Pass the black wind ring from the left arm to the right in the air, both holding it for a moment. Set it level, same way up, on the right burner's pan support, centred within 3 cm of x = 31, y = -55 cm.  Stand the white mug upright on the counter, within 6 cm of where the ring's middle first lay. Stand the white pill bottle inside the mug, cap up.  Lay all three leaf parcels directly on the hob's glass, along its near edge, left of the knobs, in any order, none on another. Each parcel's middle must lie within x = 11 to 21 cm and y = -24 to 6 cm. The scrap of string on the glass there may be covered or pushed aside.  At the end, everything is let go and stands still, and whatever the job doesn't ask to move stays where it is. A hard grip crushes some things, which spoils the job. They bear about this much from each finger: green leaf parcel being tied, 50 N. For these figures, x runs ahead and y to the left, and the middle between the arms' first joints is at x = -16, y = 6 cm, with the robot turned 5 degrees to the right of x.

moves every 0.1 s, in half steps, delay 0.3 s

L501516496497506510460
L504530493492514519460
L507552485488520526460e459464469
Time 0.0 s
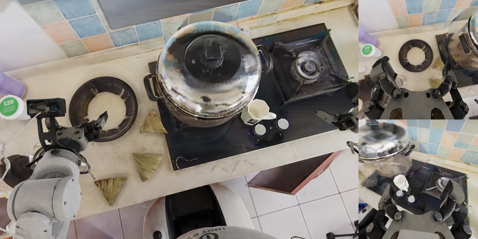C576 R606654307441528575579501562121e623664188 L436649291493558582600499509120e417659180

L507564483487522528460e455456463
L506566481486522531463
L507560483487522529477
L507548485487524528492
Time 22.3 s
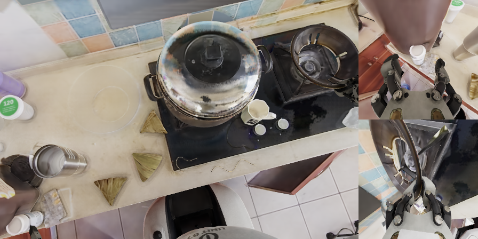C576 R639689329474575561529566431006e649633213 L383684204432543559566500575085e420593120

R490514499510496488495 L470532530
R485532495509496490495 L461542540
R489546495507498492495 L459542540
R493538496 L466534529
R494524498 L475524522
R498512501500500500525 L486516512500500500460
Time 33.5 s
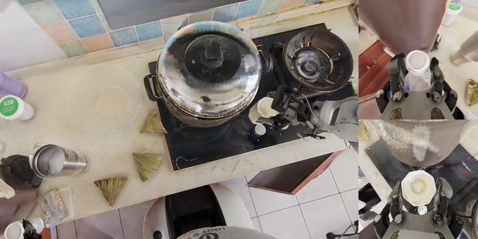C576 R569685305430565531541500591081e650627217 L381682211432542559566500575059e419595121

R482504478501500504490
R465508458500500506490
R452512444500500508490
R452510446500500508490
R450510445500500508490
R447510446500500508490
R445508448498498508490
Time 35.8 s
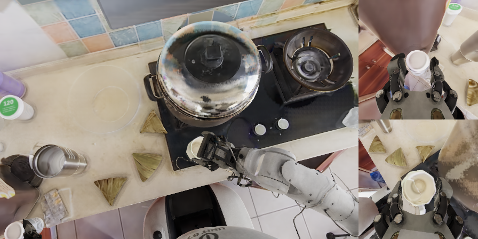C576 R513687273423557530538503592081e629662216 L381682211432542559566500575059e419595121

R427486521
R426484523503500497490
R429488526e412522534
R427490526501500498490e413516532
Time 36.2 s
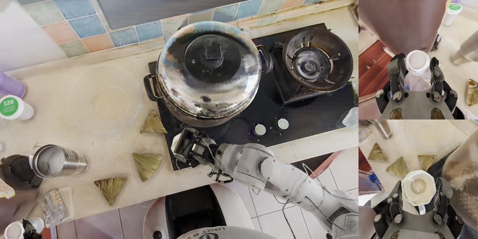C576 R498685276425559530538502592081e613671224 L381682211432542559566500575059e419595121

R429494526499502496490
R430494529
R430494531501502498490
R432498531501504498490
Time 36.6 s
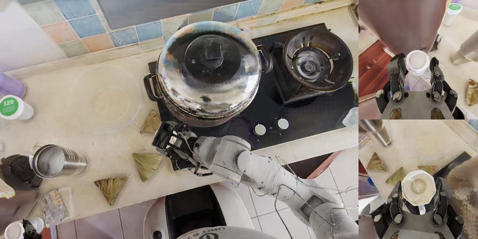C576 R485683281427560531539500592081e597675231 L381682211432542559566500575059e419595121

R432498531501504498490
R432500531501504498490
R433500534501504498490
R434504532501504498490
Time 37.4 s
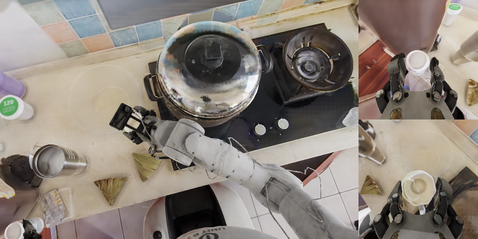C576 R458684294430563535544499590081e570671242 L381682211432542559566500575059e419595121

R438512533498506499490
R438518533500506500490
R439522534500506500490
R447530530
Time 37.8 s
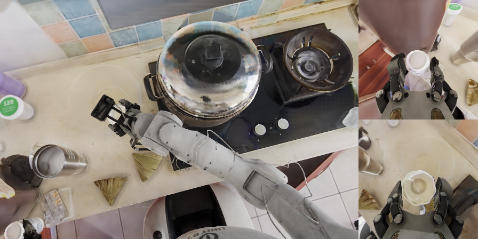C576 R446687300432564536547500588081e557665245 L381682211432542559566500575059e419595121

R451536529499504498490
R467534519
R481528509
R491518503500500500524
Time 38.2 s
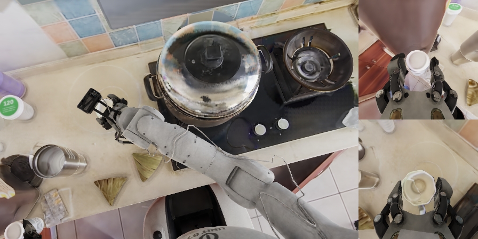C576 R434693307433564539550501586081e547659246 L381682211432542559566500575059e419595121

R496510501500500500524e502490513
R496500499502500501520e504492514
R505506504
R509496499
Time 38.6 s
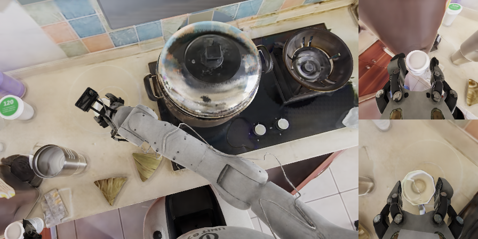C576 R431698309434564539551502586092e542655246 L381682211432542559566500575059e419595121

R512482495
R521468487
R526458485
R528450483
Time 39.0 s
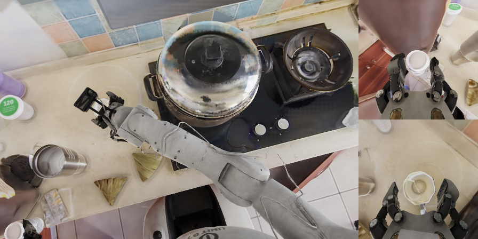C576 R431696309434564539552501586104e543655248 L381682211432542559566500575059e419595121

R529448482e534506519
R518472489e524500518
R507492498
R504504501
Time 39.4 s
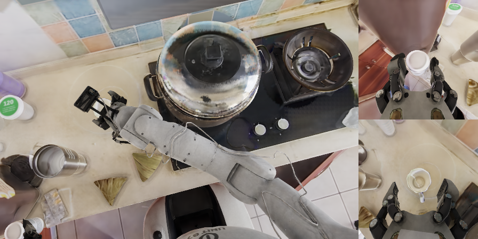C576 R436687305434564539552501586104e548657249 L381682211432542559566500575059e419595121

hold
hold
hold
hold
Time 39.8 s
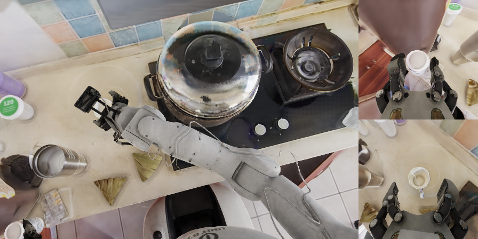C576 R437684305434564539551500586104e551657251 L381682211432542559566500575059e419595121

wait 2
R514474496504502499500 L522498509502504501490
R529448494510504501500 L545496518505506504490
R523448492510502503500 L545498518504506501490
R526454491510500503500 L538500520504506499490
R532446491510500503500 L537498522506508502490
R536438490511500504500 L542500526508508502490
R525456493508500502500 L530502518506506502490
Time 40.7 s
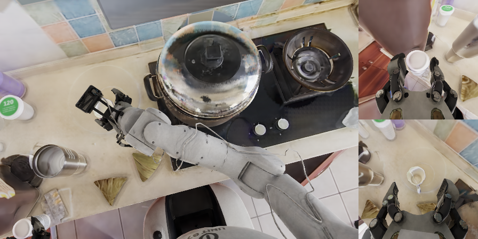C576 R442676304435561544553495585104e555658253 L388681213433540563568499573059e417597122

R527458494508500502500 L530502520506506502490
R537448495510502503500 L535502523505506504490
R543436496511500504500 L540502527505508504490
R528456498508500502500 L528502519504506501490
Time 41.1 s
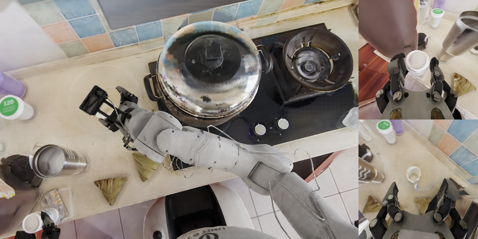C576 R448666303434558548554491584104e560659254 L394681217435536568572498570059e415601124

R532458499508500502500 L526502518504504501490
R541452496507500504500 L530500524505506504490
R550440501509502505500 L539500531507508504490
R534460500506502502500 L525502520504504501490e501532502
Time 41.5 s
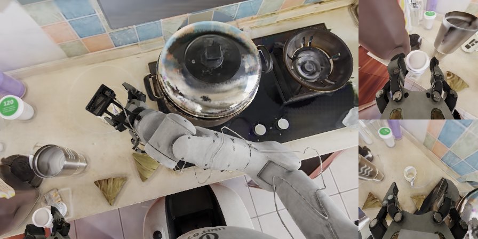C576 R456657302434554552554486583104e566659257 L401681221437532571574497567059e412606126

R535462500505502504500 L525502522504504501490e504532501
R547456502505500504500 L530500524505504504490
R558448503505502504500e546484520 L537500530505506504490
R537466503e536482519 L523502522
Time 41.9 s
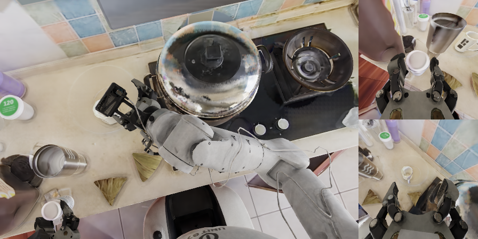C576 R464648301433550555555483582104e571658259 L407681226440528575577496564059e411612128

R539466503505500504500 L529500528504506501490
R553466504503500503500 L541500538503508503490
R546470506 L534500531504506501490e514544502
R544476505501502504500 L530500530504504501490e542550479
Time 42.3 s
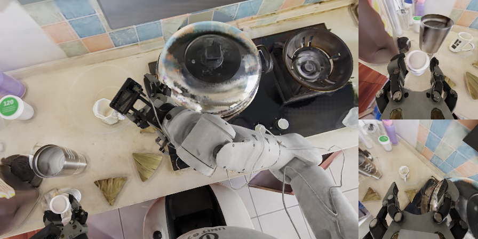C576 R473640302433547557556482581104e578656261 L412681231442525577579496561059e412620129

R555476504499502504500e558482509 L532502533502502501490
R568476510499504504500e570476509 L537498543500502500490
R569472515501504504500 L543494551499504502490
R567480512498504506500 L544492555e573578499
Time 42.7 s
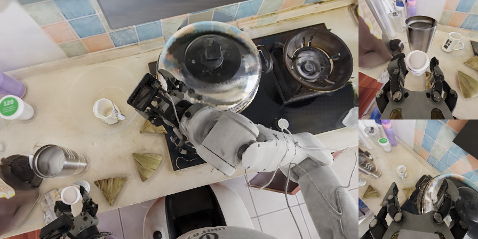C576 R482635302432545558557483581104e585655262 L420681238445522581582496557059e416629129

R570486511496504505500 L543492557498502499490e567576512
R572490512497506503500e575482487 L541490557494502498490
R571492513497506503500e580476485 L541486558494502498490
R573494516497506503500 L541478563495502496490e539570550
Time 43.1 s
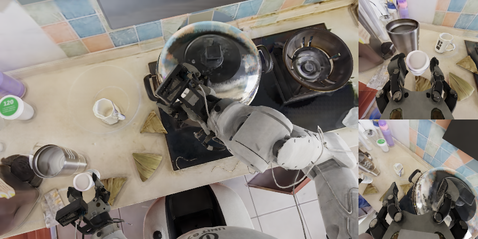C576 R496630304432544558559486579104e598652262 L429680248447522582584499555059e429643127

R573498514494506505500 L539476562493500496490e543568557
R572504512493506504500 L538470562493500496490
R572506512495506503500e571482459 L537466564493502496490
R568506510495506503500e569478458 L536458561494504494490e575556563
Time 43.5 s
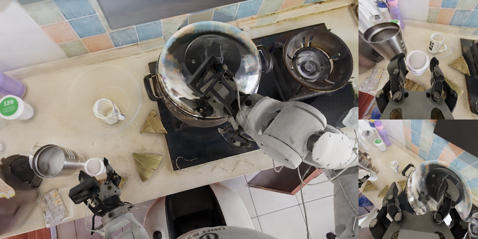C576 R510629307433545559562490578104e612649258 L437678259448528581584502554059e438657135

R567510512496508501500 L532452558492504491490e594552562
R546508508496506501500 L517464539494500492490
R549510504495504503500 L515456534498502493490
R559512506495506503500 L519454535495506494490e544522562
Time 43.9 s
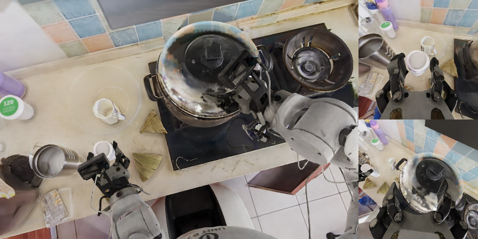C576 R524630309434546560565495575104e624647250 L444672271451536579586504551059e448668148

R572518510493508502500 L515450532498504493490e543518557
R571520507493508502500 L508460521500502494490
R573522508494510500500 L503476511
R570524503494510500500 L499488504
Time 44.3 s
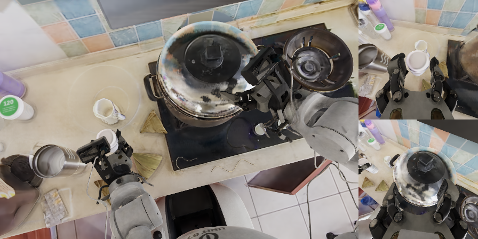C576 R534632310436547561568499573104e632646241 L448664278455542579587502549059e458674159

R568526502494510500500 Le524500497
R569526500494508500500 Le529500494
R569528500493510502500
R571528501493512502500
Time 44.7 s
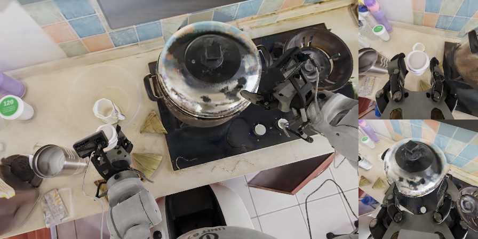C576 R549635311439549563573501569104e638646230 L449660280456542579588501548059e461675164

R570530498496512501500
R570528498496512501500
R568530496496512501500e496514444 Le525498495
R570530496496512499500e498508445 Le526498496
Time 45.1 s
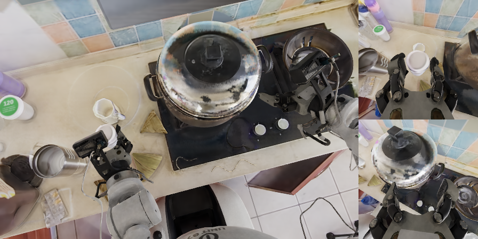C576 R562640311443551565577504564104e638651219 L449660280456542579588501548059e464675164

R569534494494512498500
R569532494496512499500
R569532494496512499500
R569534494496514499500e492502450
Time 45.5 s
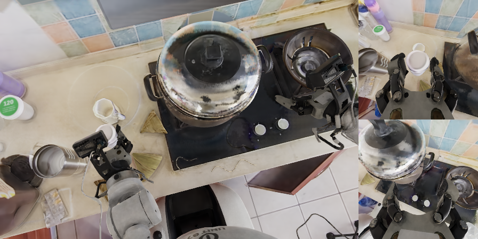C576 R575645310449553568581504558104e637655209 L449660280456542579588500548059e467675163

R569534492498514499500e493498448
R568536489496514499500 Le520498498
R568536489496514499500 Le520498498
R568534489499514498500
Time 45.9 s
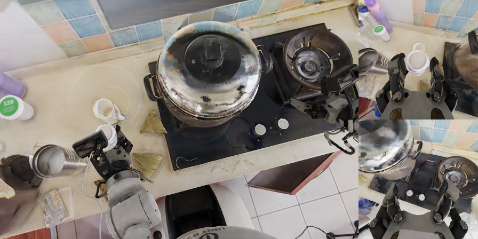C576 R588651309455554571586504552104e634657200 L449660280456542579588500548059e467675163

R566534489499514498500
R558530488499512498500
R542522492498508499500
R534518492498508499500
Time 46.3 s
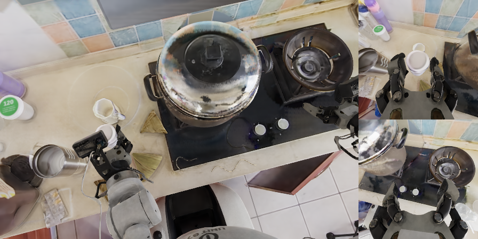C576 R601658307463556574590502544104e631658191 L449660280456542579588500548059e469674163

R531516493500508500500
R529516494500506500500 Le515498498
R525514495498506499500 Le515498498
R518510495
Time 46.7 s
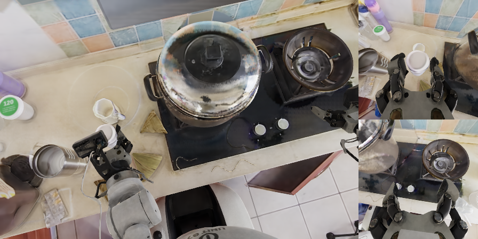C576 R609662306468557576592501539104e629659187 L449660280456542579588500548059e469674163

R514510496500504500500
R516510496
R514510496500504500500
R516508496
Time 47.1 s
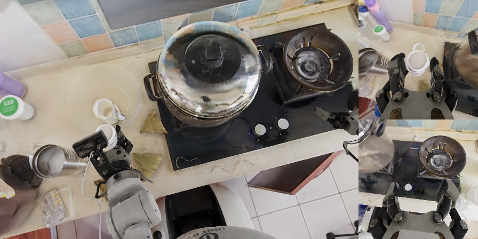C576 R613664305470557576593501536104e628659185 L449660280456542579588500548059e471674162

R514508496500504500500
R511506497
R505504497
R502502499
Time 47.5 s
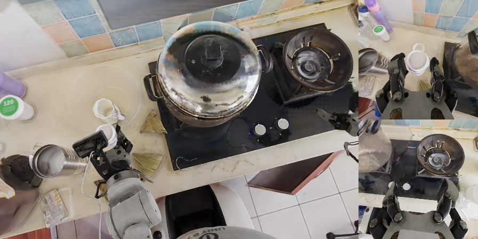C576 R615665304472557577594500534104e627660184 L449660280456542579588500548059e471674162

R502502499
R502502499
R502502499
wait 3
L489502522
L479504542
L470502556
L467502559
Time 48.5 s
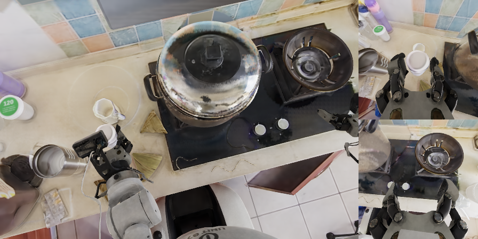C576 R616666304473557577594500533104e626660183 L448660280456542579588500548059e471674163

L467502559
L467504559
L469504560
L467506559
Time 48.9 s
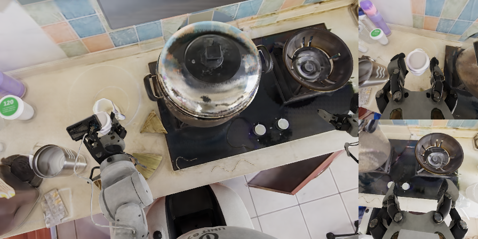C576 R616666304473557577594500533104e626660183 L443661291456542579588500548059e469676173

L470510558
L470514556
L480520538
L487524523
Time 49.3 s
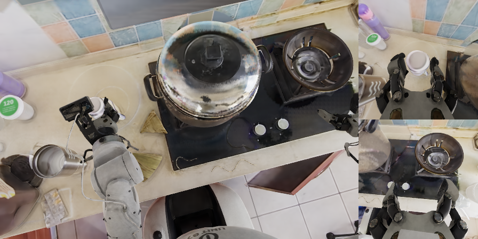C576 R616666304473557577594500533104e626660183 L437663302456542579588500548059e467676183

L495532509
L497536503
L498552499e491502481
L499566498e492502477
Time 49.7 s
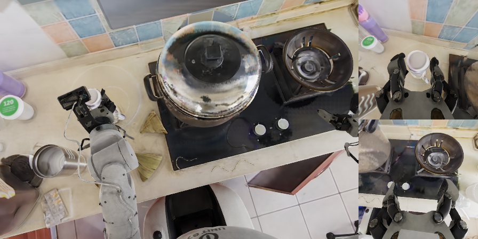C576 R616666304473557577594500533104e626660183 L433667309456542580588500548059e466675188

L501570498
L501570498
L501554498
L499540496
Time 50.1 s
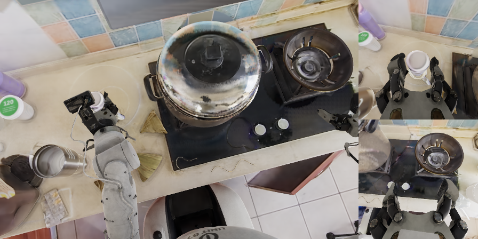C576 R616666304473557577594500533104e626660183 L433677309456541580588500548059e465676184

L499522498498500499521
L498514499498500499521
L498506499500500500518
L500504500
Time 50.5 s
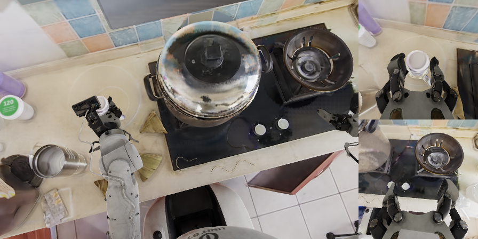C576 R616666304473557577594500533104e626660183 L433686309456542580588501548060e466676182

L500494500
L500484500
L500462500
L500448500
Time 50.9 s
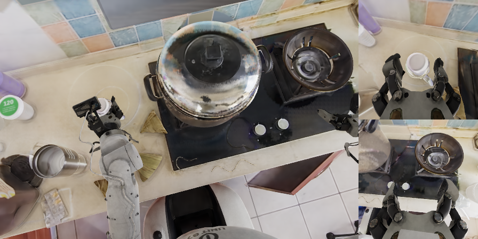C576 R616666304473557577594500533104e626660183 L433687309456542579588501548079e466676182

L501444502
L503448505
L503470503
L501486502
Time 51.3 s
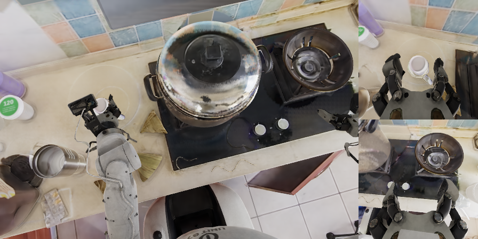C576 R616666304473557577594500533104e626660183 L433680309456543579588501548079e465676183

hold
hold
L514508496496510501540
L526514491493522502540
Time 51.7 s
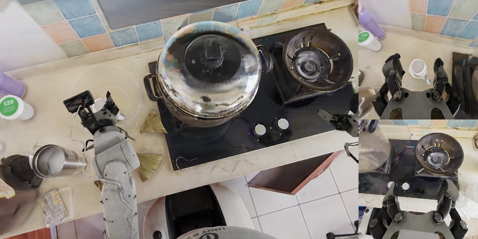C576 R616666304473557577594500533104e626660183 L433675309456542579588500548079e464676185

L539526481490530505528
L547532475488534507509
L554538473488536505500
L552536472488534505500
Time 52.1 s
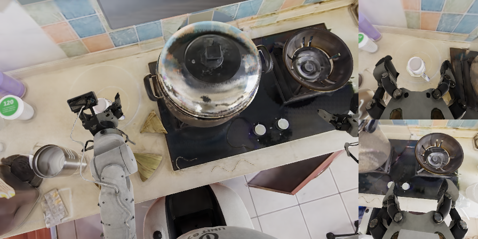C576 R616666304473557577594500533104e626660183 L437676308464544582592503539114e462676182

L550534473488534505500
L549532475488536505500
L545530476488536507500
L542530477489536507500
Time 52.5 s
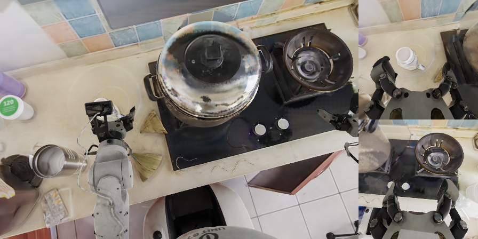C576 R616666304473557577594500533104e626660183 L447683303484550585599509514119e456676174

L539526481490536505500
L537528482489534503500
L534528485488534505500
L535526488488536505500
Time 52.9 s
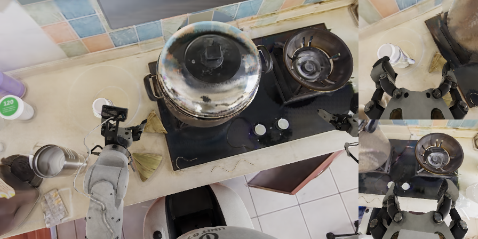C576 R616666304473557577594500533104e626660183 L457689299504556583598512486119e449675171

L540528487488534505500
L535528488490530505500
L526522491493520502500
L519518493495514503500
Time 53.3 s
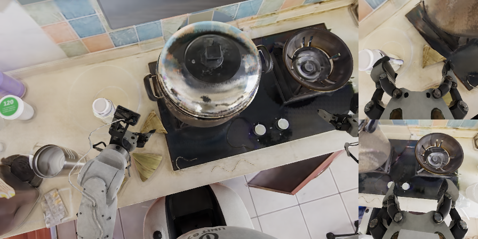C576 R616666304473557577594500533104e626660183 L465694295523563574591513461119e443673172

L521516494495514503500
L521516494496514501500
L516514496496512501500
L512512495496510501500
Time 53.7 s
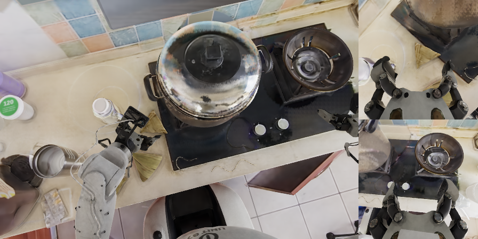C576 R616666304473557577594500533104e626660183 L471698294533566567584512447119e440672175

L509510497498508501500
L509510497497508503500
L511510497496508501500
L507506498498506501500
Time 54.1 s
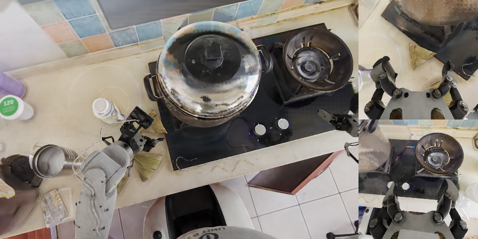C576 R616666304473557577594500533104e626660183 L474700293538568563579511440119e439672177

L504506499498506501500
L504508499498510501500
L502506501498506501500
hold
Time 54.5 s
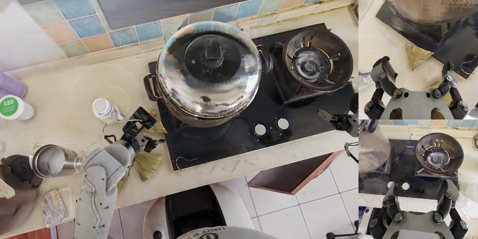C576 R616666304473557577594500533104e626660183 L476701292540569560576511436119e438672178

hold
hold
L514524510
L525546522
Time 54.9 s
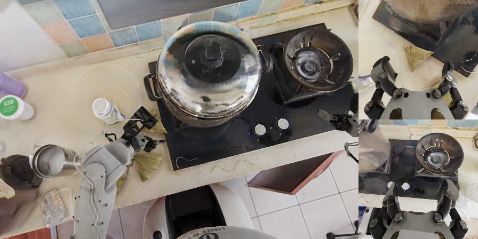C576 R616666304473557577594500533104e626660183 L476702292542570558574511434119e437671180

L532558526
L529560528
L523548522
L516536515
L509520511500502500460
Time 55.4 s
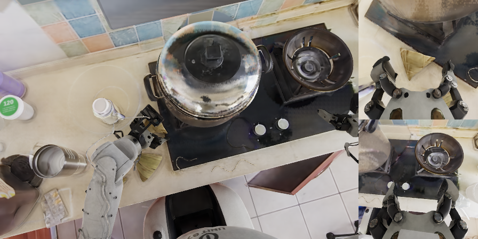C576 R616666304473557577594500533104e626660183 L481710297541570558574511434119e440672183

L505510506500502500460
L498510499498500501466
L497514495498500501478
L495514494497500503479
